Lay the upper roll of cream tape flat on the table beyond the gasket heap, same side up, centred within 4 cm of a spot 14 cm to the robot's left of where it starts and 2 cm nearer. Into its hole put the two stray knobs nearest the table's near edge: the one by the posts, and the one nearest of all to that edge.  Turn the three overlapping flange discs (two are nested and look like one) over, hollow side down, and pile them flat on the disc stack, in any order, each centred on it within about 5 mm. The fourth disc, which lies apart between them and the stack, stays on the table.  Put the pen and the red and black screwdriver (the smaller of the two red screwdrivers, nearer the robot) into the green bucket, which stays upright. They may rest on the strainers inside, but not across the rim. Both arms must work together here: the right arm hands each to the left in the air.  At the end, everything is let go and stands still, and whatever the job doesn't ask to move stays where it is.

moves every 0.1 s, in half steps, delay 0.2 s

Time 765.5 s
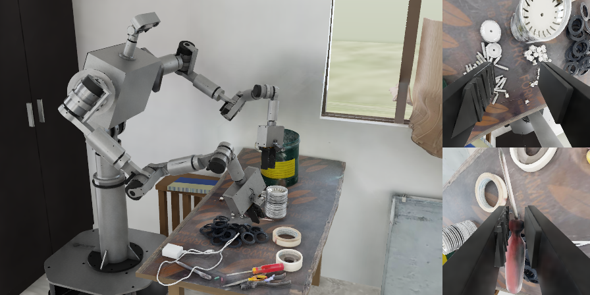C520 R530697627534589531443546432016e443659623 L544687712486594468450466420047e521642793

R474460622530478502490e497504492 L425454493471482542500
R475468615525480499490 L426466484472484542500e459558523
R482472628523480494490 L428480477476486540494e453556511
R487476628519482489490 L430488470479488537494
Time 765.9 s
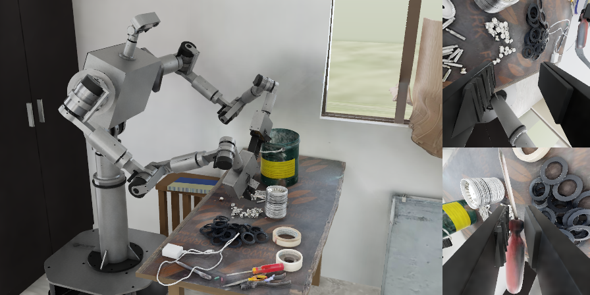C520 R525688654525579556453561436016e444659626 L528677711465576445477436427047e517651802

R492480631514482486490 L450494478486492526500
R494486632511484483490 L470498487491496516500
R496488618509488484490 L487498494496498508500
R493490605508488487490
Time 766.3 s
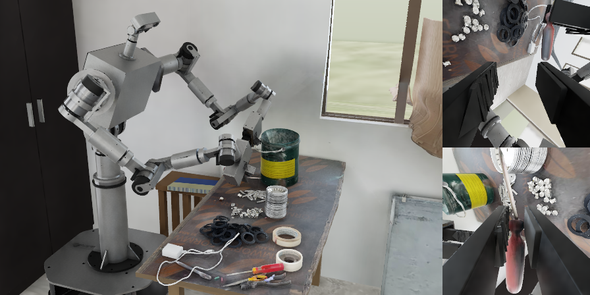C520 R524684681525569568469572438016e441661637 L517675706455561435495425434042e510659803

R496492572505492490490
R497496544502496495490e495504504
R499498520e497504492
hold
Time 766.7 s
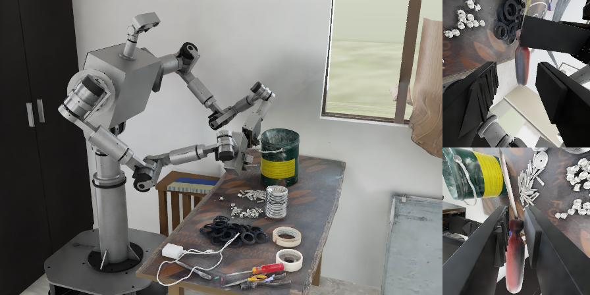C520 R523682698526564572478577440016e439662645 L517675706454560435496425434042e509660803

hold
hold
hold
L495508491
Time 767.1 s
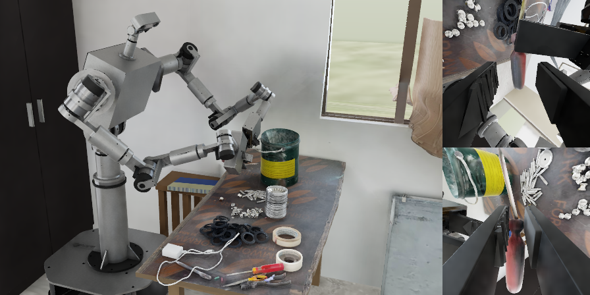C520 R523682699526564572479577439016e439662644 L517675706454560435496425434042e509660803

L489514483
L484518474
L480524469
L482522474
L486516484
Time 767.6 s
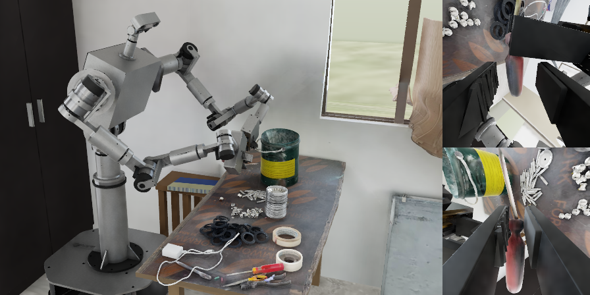C520 R523682699526564572479577439016e439662644 L514678700454560434497425434042e507661801

L493508492500500500467
L497504497500500500467
L502502499500500500490
L500500500500500500490
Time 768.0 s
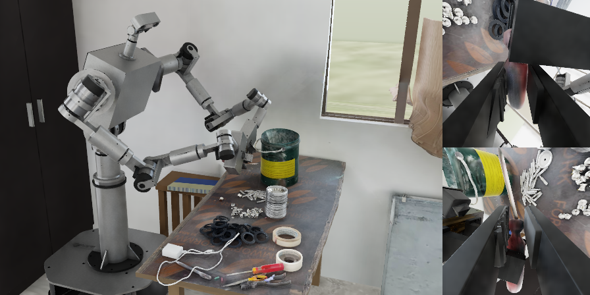C520 R523682698526564572479576439016e439662644 L512681698454560434497425434019e506662799

L500500500499500498490
hold
hold
hold
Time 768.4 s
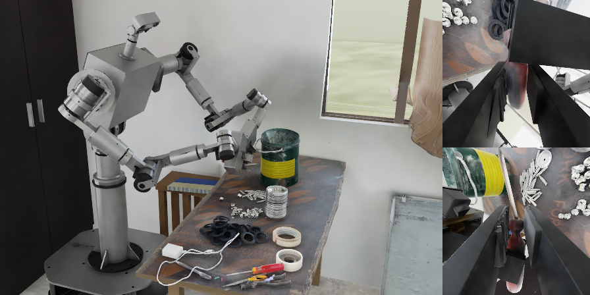C520 R523682698526564572479576439016e439662644 L512681698454560434497425434019e506662799

R500500500500500500520
R500500500500500500520
R500500500500500500512
hold
R497492491
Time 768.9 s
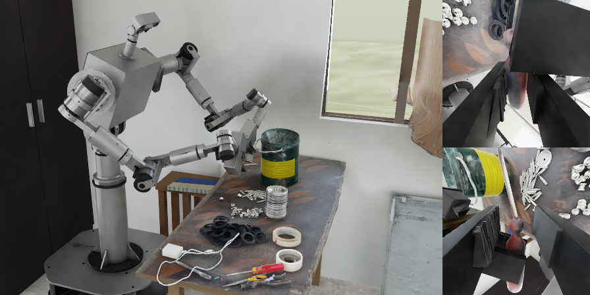C520 R523682698526564572478576439036e439662644 L512681698454560434497425434019e506662799

R493484481
R488480460498500501500 L508492510503498501490
R482478443494502502500e503504461 L516484520
R474494416488504507500e501508449 L541474543515492501490
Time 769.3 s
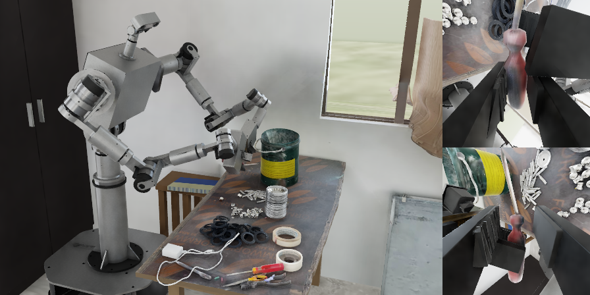C520 R521679694525565572478576439036e439662641 L512681699454560435497425434019e507661800

R465514396483506511500 L562468565530484502490
R463522384479508514500 L582464579542474498490
R461524380478508514500 L591468586552468496490
R463524379479508514500 L589472593551462494490
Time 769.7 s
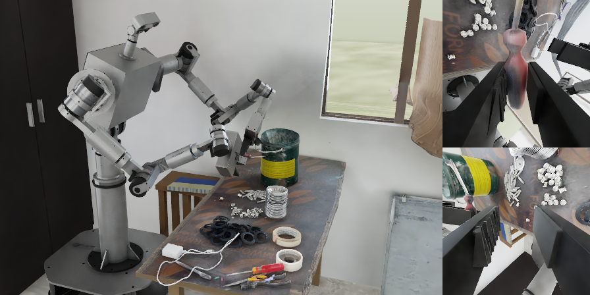C520 R513680674522574563470567432036e439664631 L524675712461573443507441420019e514654802

R460526378479508514500 L583474600550460493490
R460524378477510513500 L572482610549458489490
R460524378477510513500 L565486615547456488490e521472512
R460524378477510513495 L562490618545454484490e514480514
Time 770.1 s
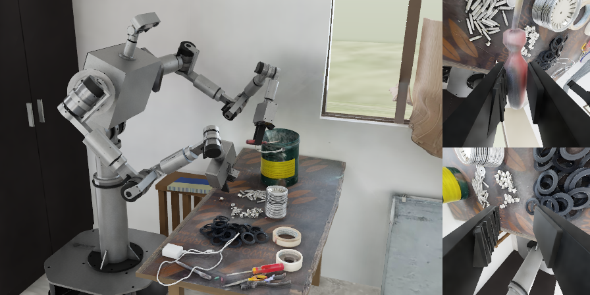C520 R505685648517586549459551424036e437664618 L541670734478592467532475409019e524644805

R460524376477510513495 L559488617542454481490
R459524379477510513500 L551500605536460481490
R459526379476510511500 L544510593531464480490
R464534381476510511500 L529514564521474486490
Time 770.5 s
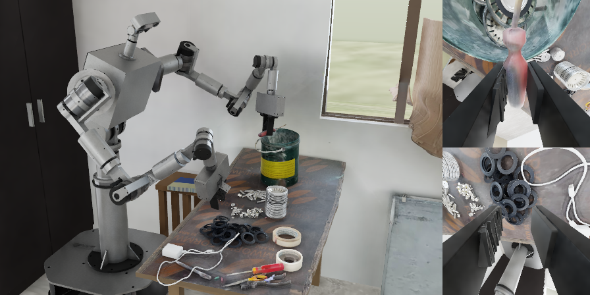C520 R496691623512594532449534421032e432663605 L553669759497600494560496420019e527640809

R466540387476510511500 L517512536511484490490
R475558396478510510500 L508506516505494496490
R484576404478510510500 L502502506
R491580421478508510500
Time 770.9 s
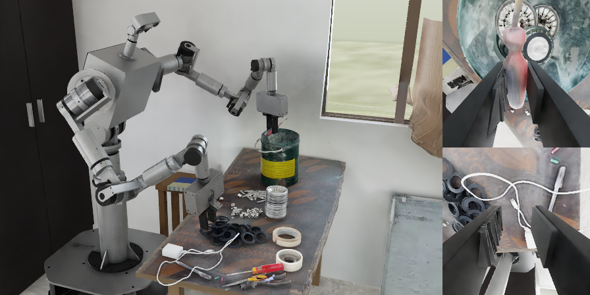C520 R490699598507599515441516421032e426662595 L557671768505600505570500429019e527640813

R496576436482508509500
R497552456488506507500
R498530475493502505500
R499514490
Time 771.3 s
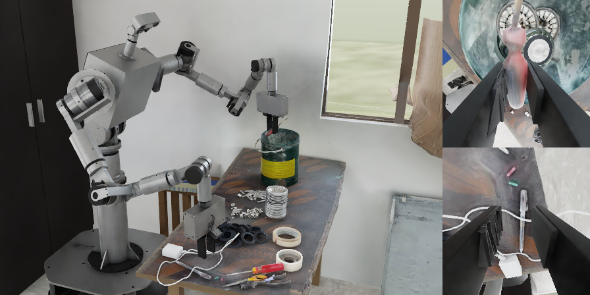C520 R489715584501600501436501424032e423663592 L557671769505600505570500429019e527640813

R499504496
hold
hold
hold
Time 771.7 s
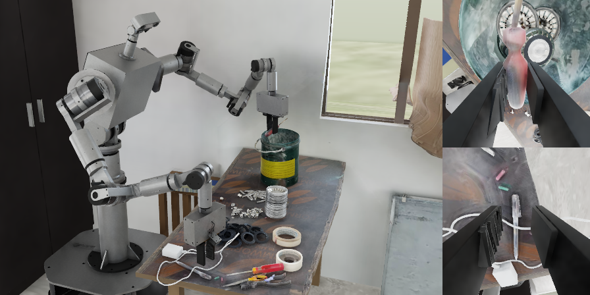C520 R489716583500600500436500423032e422663592 L557671769505600505570500429019e527641813

R499512503 L502510499
R499524503 L504522501
R495542504 L503544501
R495554504 L501560502
R494554502 L499560503
R496548501 L499554503
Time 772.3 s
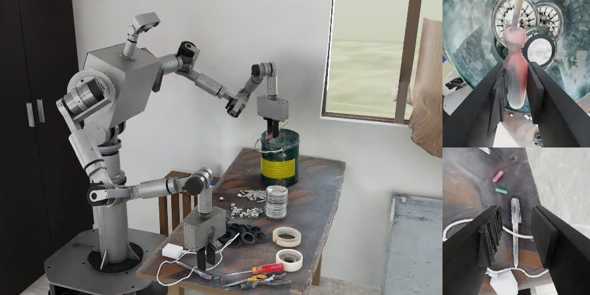C520 R489724583501600500436501424032e421664593 L558679768505600504570499429019e525643815

R496534501 L499538503
R499522503 L499524503
R498510501500498500469 L498510501500500500514
R498504501500498500469 L498502501500500500510
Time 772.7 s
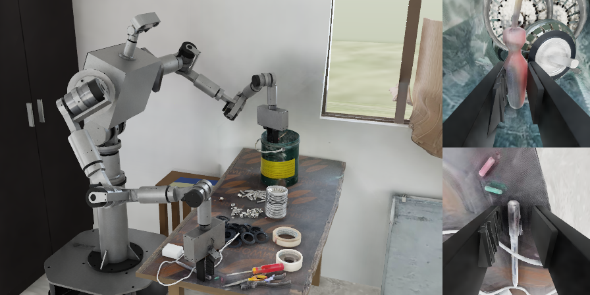C520 R489731583501600500436500424032e419666594 L558687769505600504570499429019e523647818

R500502500500500500488
R500500500500500500488
R500500500500500500488
hold
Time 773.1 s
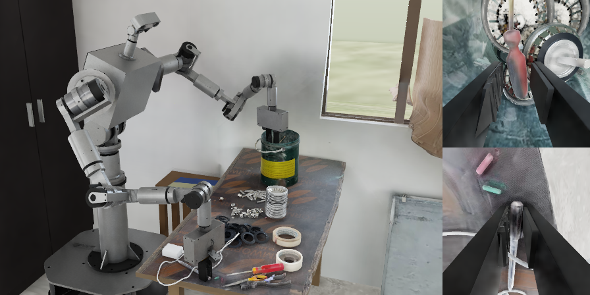C520 R489732583501600500436500423013e419666595 L558688769505600505570500429029e523647818

R497498486500494500490 L500488500
R495494474500488500490 L500474500
R492496460498482501490 L499450492497502499500
R491500452500478500490 L495430487496504499500
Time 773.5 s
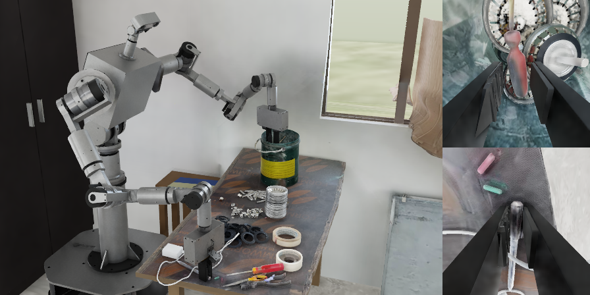C520 R488732581501600500440500420013e418665593 L558686769505600505570500428029e524646817

R490500448500478500490 L485434463487514500500
R489500446500478500490 L474444439478522499500
R492500448500478500490 L459460415467534497500
R490498448500478500490 L448472397460542495500
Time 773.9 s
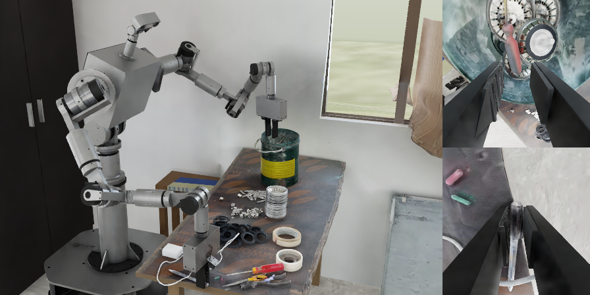C520 R486732571501600500455500411013e417663587 L555673762505600496563493423029e525644813

R490498448500478500490 L437488395459544493500
R490500448498478501490 L429496396458544490500e460552489
R490500448498478501490 L421510405459542485500e444566499
R493498450500478500490 L414518408458542483500
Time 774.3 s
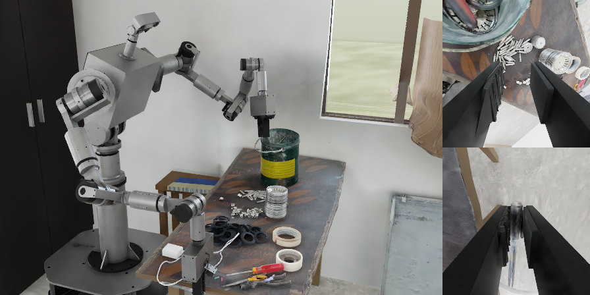C520 R484732560500600499471500404013e416659582 L542668739505593464533464413029e520650812

R495476463500484500490 L409524412460540478500
R496452478500492500490 L409526414460538476500
R500420489508496497490 L418524425464532477500
R501396497515498495490 L428522435469524479500e412554521
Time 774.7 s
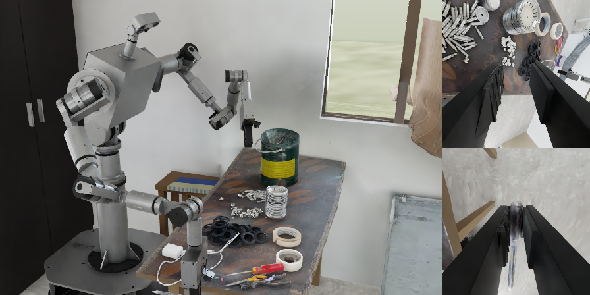C520 R482727552500600500483500401013e416655577 L524671718503575434498434425029e506664815

R511398524522502490490 L448518455478516487500e433538509
R518408549528502488490 L467514474487510492500
R527434586526502491490 L486506490494504496500
R535458615526504491490 L496504499
